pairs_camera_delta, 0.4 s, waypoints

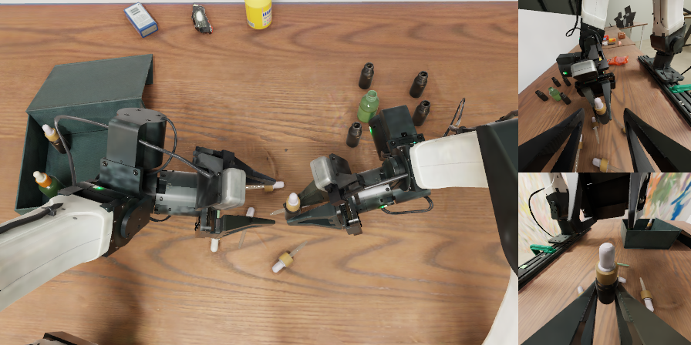R 52 58 667, -94 28 19, -17 -88 45, 22. L 9 38 601, 97 10 22, -3 95 -30, 53. Camera 711, -5 -44 -90

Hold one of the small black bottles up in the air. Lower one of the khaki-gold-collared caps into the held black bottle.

R: position x=+0 y=+0 z=+0 grip=-12 | L: position x=+5 y=+5 z=-15 rotation rx=-12.2 ry=-20.3 rz=-24.2 grip=+1
